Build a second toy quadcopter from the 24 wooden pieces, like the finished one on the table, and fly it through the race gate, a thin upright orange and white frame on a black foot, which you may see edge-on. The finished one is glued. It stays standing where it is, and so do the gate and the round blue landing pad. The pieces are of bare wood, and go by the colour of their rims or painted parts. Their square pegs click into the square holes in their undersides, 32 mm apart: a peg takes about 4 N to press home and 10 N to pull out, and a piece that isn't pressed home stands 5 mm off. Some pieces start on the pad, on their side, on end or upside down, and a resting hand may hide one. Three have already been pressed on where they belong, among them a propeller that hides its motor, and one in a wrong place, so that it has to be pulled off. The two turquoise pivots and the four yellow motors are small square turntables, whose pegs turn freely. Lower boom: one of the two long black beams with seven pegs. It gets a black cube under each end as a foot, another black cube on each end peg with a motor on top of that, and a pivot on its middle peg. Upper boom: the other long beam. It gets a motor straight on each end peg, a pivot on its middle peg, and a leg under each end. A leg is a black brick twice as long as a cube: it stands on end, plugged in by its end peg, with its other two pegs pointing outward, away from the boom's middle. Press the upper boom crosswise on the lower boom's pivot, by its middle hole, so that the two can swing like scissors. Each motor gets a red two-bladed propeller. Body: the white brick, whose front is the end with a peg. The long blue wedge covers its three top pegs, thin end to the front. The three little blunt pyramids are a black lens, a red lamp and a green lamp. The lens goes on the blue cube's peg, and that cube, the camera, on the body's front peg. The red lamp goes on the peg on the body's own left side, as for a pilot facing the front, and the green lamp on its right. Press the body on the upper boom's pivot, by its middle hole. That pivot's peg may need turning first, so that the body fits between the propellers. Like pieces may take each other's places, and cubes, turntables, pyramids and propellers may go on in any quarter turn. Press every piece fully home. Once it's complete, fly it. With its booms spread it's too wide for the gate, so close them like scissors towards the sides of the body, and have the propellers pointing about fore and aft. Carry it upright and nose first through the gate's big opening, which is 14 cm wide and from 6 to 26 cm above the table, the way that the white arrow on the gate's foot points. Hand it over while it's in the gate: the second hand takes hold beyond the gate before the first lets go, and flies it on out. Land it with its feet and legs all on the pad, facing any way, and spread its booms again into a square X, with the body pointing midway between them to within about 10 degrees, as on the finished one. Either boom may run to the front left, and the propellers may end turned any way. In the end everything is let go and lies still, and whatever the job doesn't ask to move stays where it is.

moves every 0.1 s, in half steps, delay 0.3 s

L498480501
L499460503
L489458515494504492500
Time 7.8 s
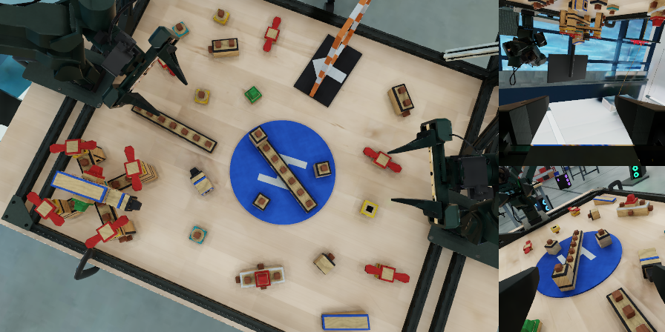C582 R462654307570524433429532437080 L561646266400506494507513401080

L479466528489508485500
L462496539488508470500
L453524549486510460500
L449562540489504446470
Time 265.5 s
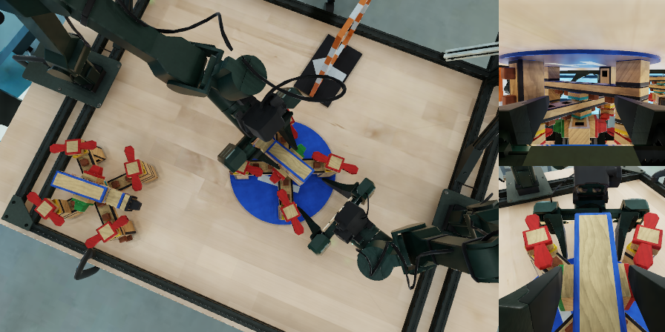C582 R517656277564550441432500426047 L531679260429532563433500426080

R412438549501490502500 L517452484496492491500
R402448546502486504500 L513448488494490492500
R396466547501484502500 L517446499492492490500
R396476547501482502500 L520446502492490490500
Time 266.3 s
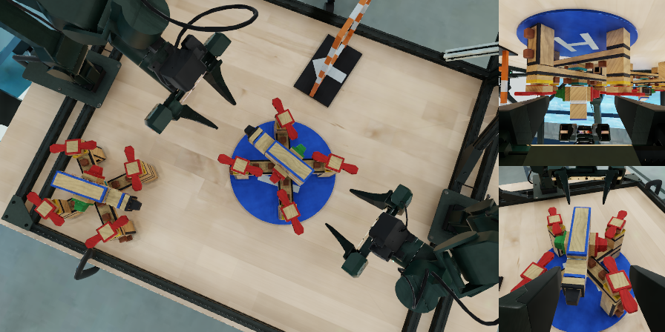C582 R489636292570550449441500419048 L541663253428542555439501420080

R422540547498482501500 L532474537491486493500
R432544545498482501500 L524476533495486498500
R453540534501488502500 L519476531499486503500
R469532526501490502500 L520472527502484504500
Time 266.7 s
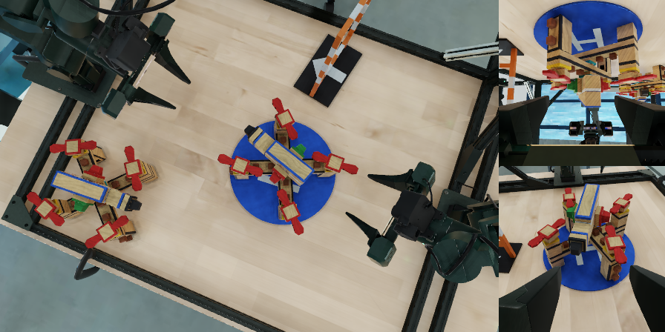C582 R468638304578548460454500411048 L549654260428553544447499415080

R486518512 L520470522504484505500
R494510502 L520470518507486508500
R500504500 L515476511507490508500
L511482506507492506500
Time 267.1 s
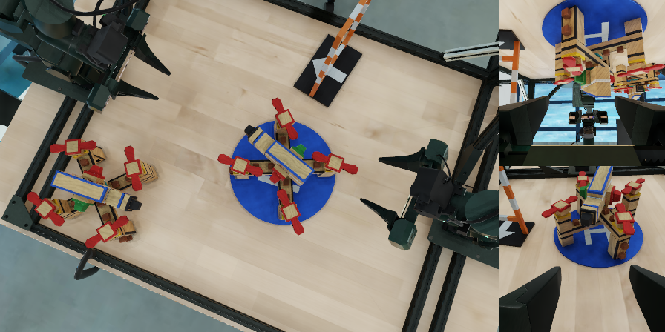C582 R459644310581548466461500408048 L554649266424553537456498410080

R500506500 L508490503
R500506500 L503496501
hold
hold
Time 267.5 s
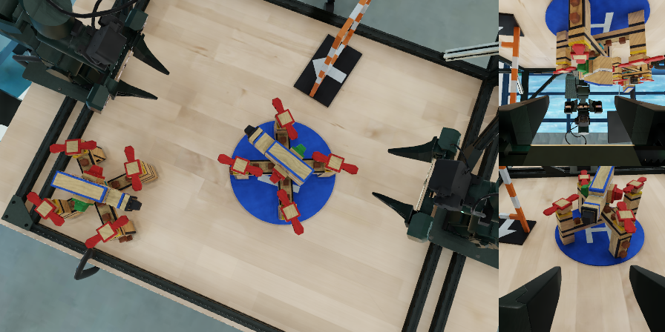C582 R459644310581548466461500408048 L556645268419549534461499408080

hold
hold
hold
hold
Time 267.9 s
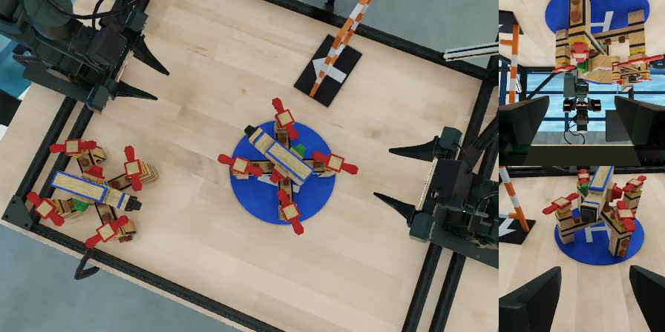C582 R459645310581548466461500408048 L557644268419548533462500407080

hold
hold
hold
hold
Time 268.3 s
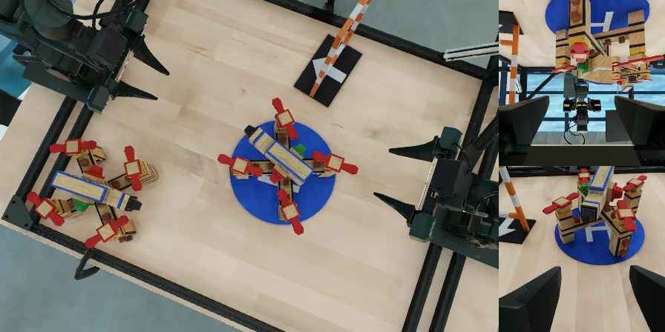C582 R459645310581548466461500408048 L557644268419548533462500407080

hold
hold
hold
hold
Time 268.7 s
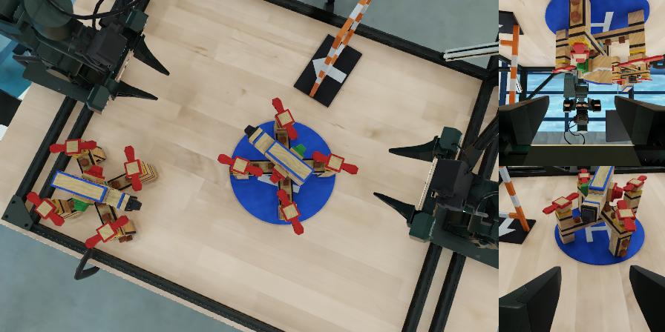C582 R459645310581548466461500408048 L557644268419548533462500407080

done
